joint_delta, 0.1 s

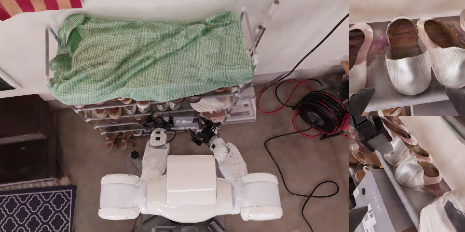R joints -95 -79 71 -62 -43 -24 6, 403 -71 -68, 71 56 -42, 68 -42 60, 87. L joints 88 -99 -90 -52 10 -6 3, 468 109 -104, 85 -5 -52, -6 -100 0, 83. Camera -39 48 1362, 32 0 -95, 0 -100 1

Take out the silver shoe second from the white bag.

R511522460507390505425501 L454495493568498485519499
